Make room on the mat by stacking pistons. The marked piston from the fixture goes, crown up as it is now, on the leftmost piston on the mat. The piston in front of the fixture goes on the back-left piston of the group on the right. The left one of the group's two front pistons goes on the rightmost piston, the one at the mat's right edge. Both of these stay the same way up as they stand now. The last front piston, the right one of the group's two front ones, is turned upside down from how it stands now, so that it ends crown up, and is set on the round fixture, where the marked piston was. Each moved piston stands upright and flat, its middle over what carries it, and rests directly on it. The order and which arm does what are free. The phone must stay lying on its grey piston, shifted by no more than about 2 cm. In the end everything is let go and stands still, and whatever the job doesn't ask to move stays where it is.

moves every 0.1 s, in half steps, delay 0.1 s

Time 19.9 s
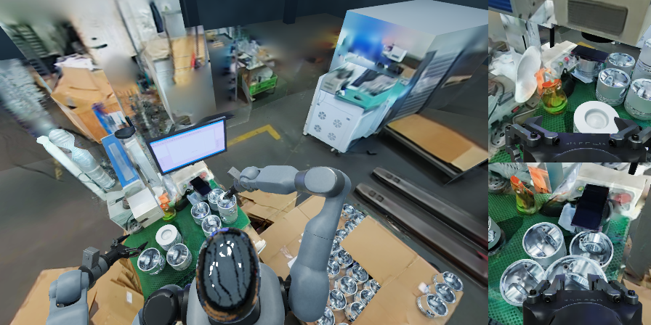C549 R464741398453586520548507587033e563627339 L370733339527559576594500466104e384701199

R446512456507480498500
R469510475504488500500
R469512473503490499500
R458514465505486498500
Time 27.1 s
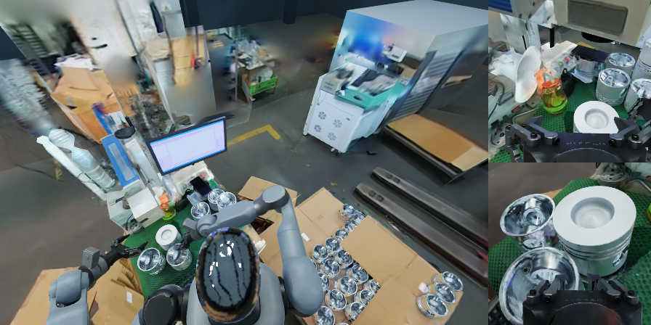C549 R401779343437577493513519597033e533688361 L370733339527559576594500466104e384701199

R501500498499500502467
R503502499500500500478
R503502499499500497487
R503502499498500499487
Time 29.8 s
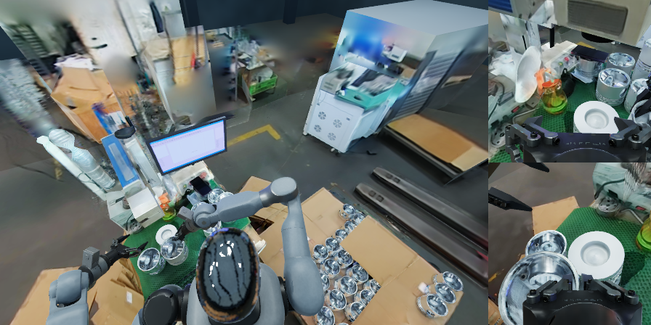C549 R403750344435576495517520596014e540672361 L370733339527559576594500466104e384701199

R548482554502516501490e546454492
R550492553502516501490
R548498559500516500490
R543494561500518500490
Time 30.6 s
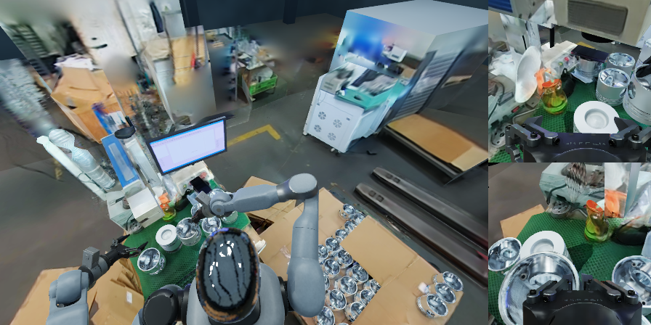C549 R420746367436576510539520590014e556664358 L370733339527559576594500466104e384701199

R519496584502522501490
R517498584502522501490
R516500581500520500490
R509500555500514500490
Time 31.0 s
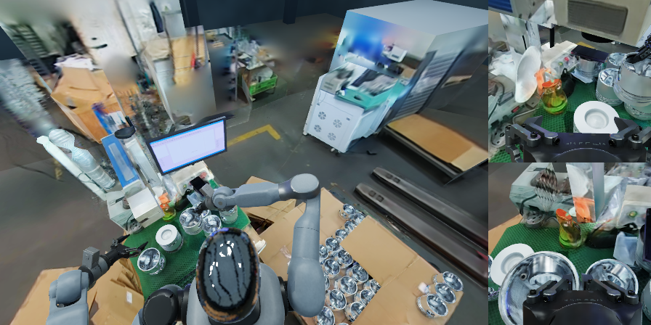C549 R423746381438576519551520584014e558664358 L370733339527559576594500466104e384701199

R510498557502514501490
R511498566500518500490e494492500
R516498583500522500490e491494501
R513494563504514500490
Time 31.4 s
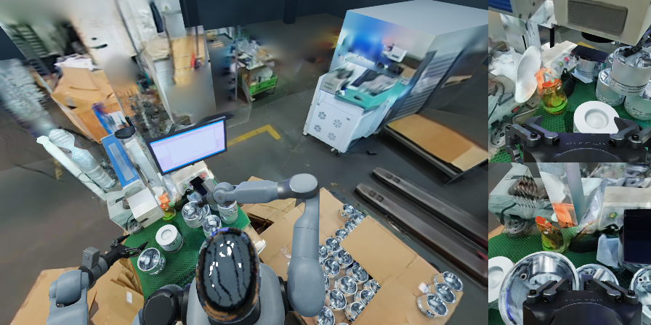C549 R425747392441577525560521578014e557664358 L370733339527559576594500466104e384701199

R510498557504514501490
R511506556500514500490
R512508558500514500490
R513516545503510499490
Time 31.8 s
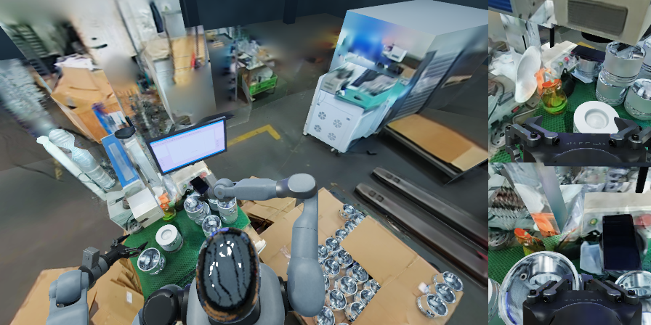C549 R428748404444576531567521571014e555665359 L370733339527559576594500466104e384701199

R507524526503506499490
R504526517
R503512514
R504506512
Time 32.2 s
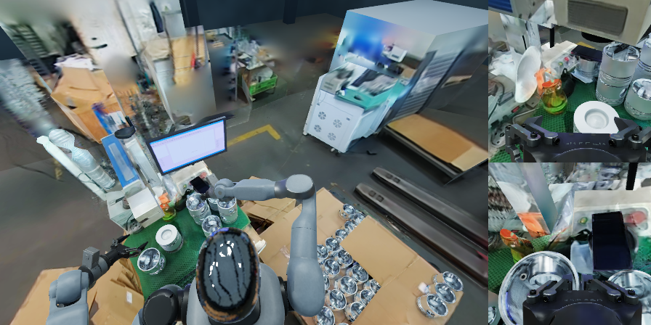C549 R428753406445577532569520570014e554667359 L370733339527559576594500466104e384701199

R503506510
R504510506
R506510507500502500490
R504506506
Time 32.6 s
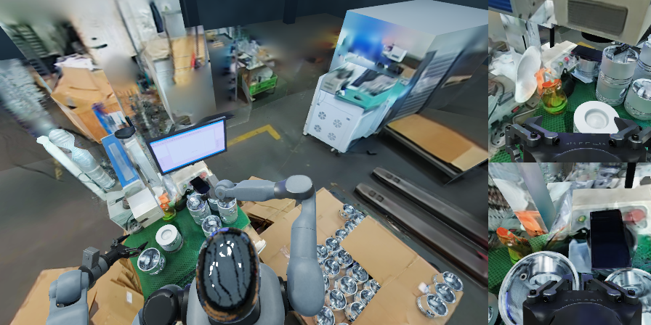C549 R429754406445577533569520569014e554668359 L370733339527559576594500466104e384701199

R505508504501500498490
R505512504
R507514505
R507514505
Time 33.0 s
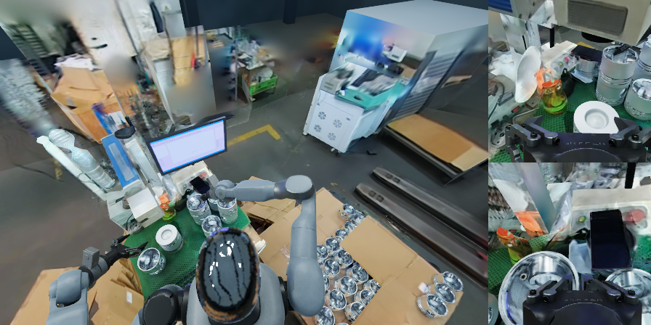C549 R428754406445576533569520570014e554669359 L370733339527559576594500466104e384701199

R509512505
R509512505
R509512505
R509512504
R509512504
R507512503
R507512503
R509512504
R509512504499502497521 L511524498505500515500
R507512503499502497521 L522546498512502530500
R511492498499500497517 L542554497513504535500e558488460
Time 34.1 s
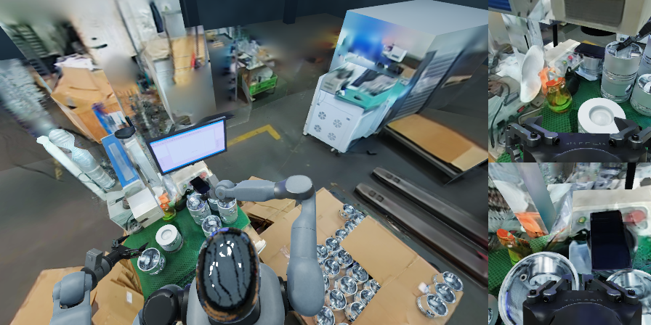C549 R428754407444576533569520569028e555668359 L371738339520559578593512466104e388701196

R514472492499500497505 L541552499513502535500e555484463
R518462487 L543554493511504534500
R520466482 L541550494511504532500
R526474471 L534538496513502533500
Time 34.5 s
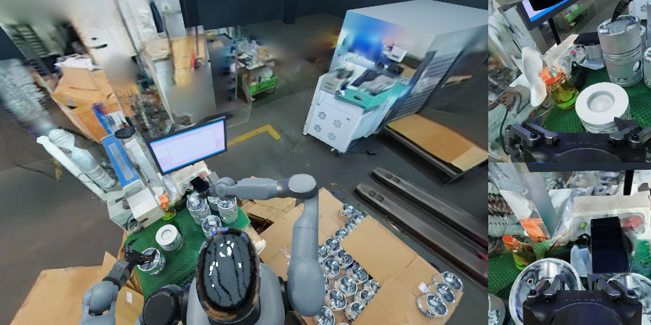C549 R429747406444576533569521569033e557665358 L376748338507556583587537468104e399701190

R531478465500500494500 L529530496513502533500
R529492453500502489500 L526524495513502533500
R523502445500502489500 L523520496513502533500
R522512436501502487500 L521518495512502530500
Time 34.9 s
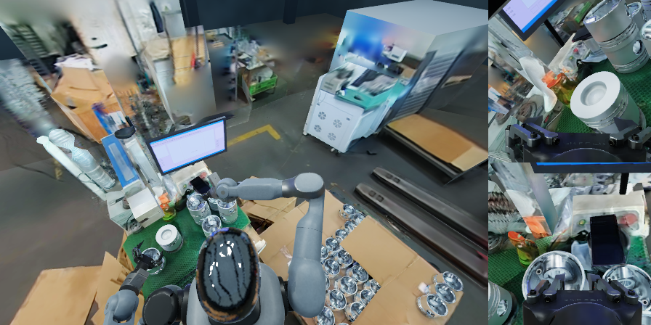C549 R434741399447577535571518568033e560660356 L380753338494547588573562472104e409701186

R524520432499504487500 L521518495512502530500
R517530432501502485500e492510505 L519520494513500533500
R513540432504500484500e482520508 L517520496513500533500
R510546429501498485500 L517528494514500531500e502502501
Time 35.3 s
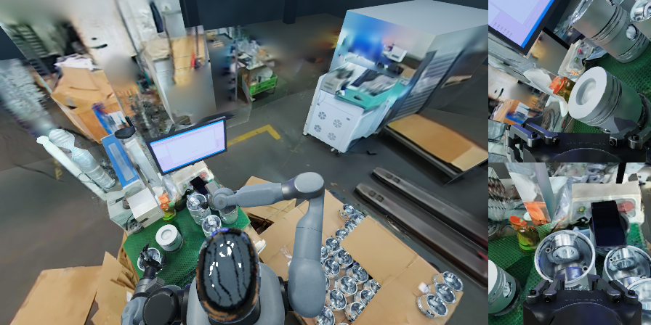C549 R437744387454580538575512566033e559659356 L383757337484536592553582478104e417702184

R512548430502498484500 L518534492513502533500e489504502
R511552436503498482500 L524548488511502532500
R508558434503496482500e456536513 L519548488513500533500
R508556445502498484500e460548515 L518548487510500530500e489530513
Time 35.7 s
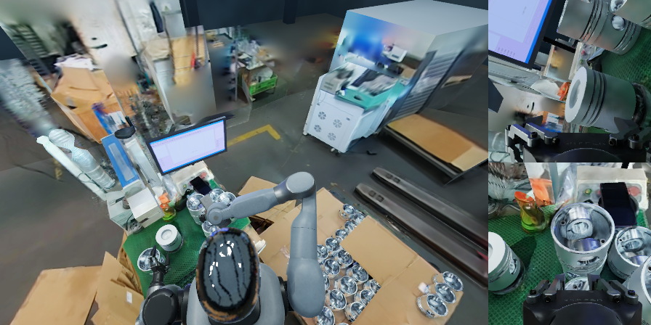C549 R437751375462583540575503566033e551661358 L388762336478520596530595487104e418705185

R506550451499498485500 L513542488508500524500e472522513
R507538464501498487500 L515534493507502520500
R510526480499498491500e488528504 L508522497503500510500
R511526483499498491500e493534506 L503518497503500508500e482510508
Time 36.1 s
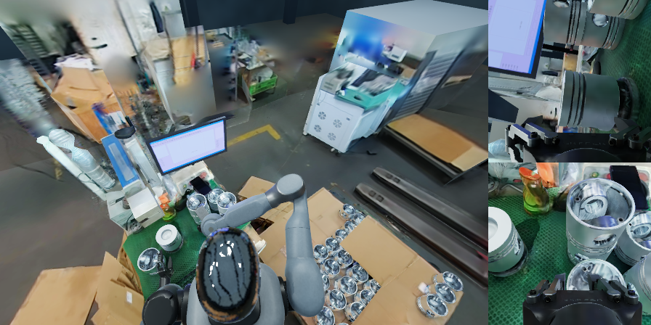C549 R437759366468586540574496567033e544667360 L391769334476510597513599493104e416711187

R508524484498500493500 L505514498505500510500e475510510
R507524481499500491500 L508520497503502510500
R509520486501500492500 L508514497503502510500
R508518490500498494500 L503512497502500507500
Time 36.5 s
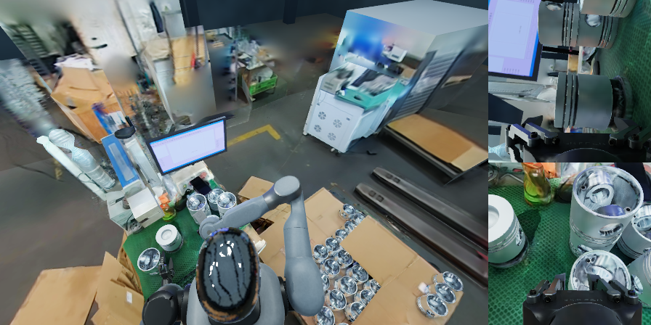C549 R437761363471587540574494567033e542671361 L392771333476505597506600496104e414713188

R511520493500500494500 L503510499502500505500
R509518493500500494500e493516502 L503506499502500505500e483506506
R510518491500500494500e495516502 L501508498502500505500e480504507
R509516493 L504508500502500505500
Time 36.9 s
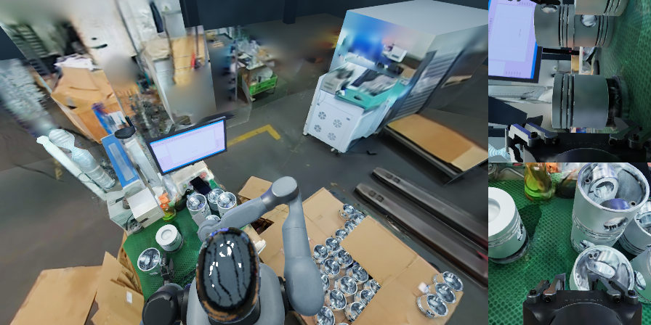C549 R437763361473588540574493567033e540672361 L392773333476502597501600498104e413715189

R507514494500498496500 L503508499
R510512497 L503504499
R509510499
R509510499
